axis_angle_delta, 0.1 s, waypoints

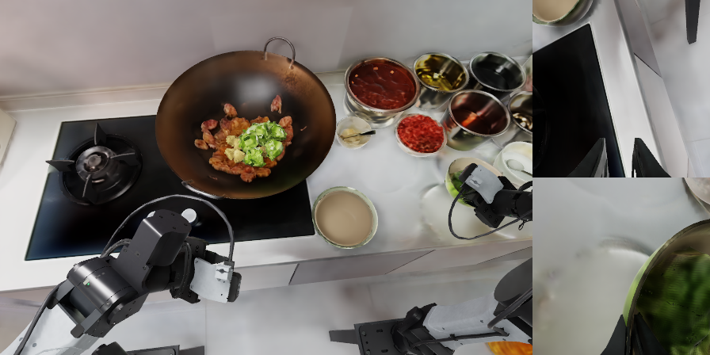R 285 -518 94, 50 17 -85, 66 -71 24, 5. L 172 79 182, 19 -58 -79, -89 24 -39, 18. Camera 45 3 783, 45 -5 -89, -11 -99 0

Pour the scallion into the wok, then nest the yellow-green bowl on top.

right position: 0.8 -0.7 2.6; rotation: -0.64 -0.77 0.01 5.3; gripper: 0.0
left position: 0.0 0.0 0.0; rotation: 0.83 -0.45 0.33 0.7; gripper: 1.9
